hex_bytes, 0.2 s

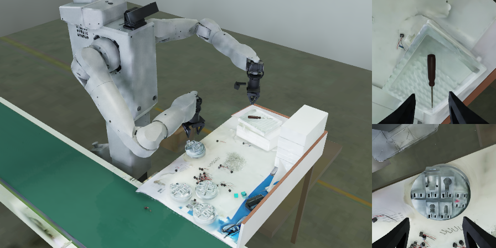R 37 1229 1701, -3 100 0, 88 2 48, 58. L 361 1117 1855, 0 100 1, 13 -1 99, 37. Camera 1348, 0 56 83, 100 0 0

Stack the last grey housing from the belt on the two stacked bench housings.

8157E980C800800800594800800800800800800952
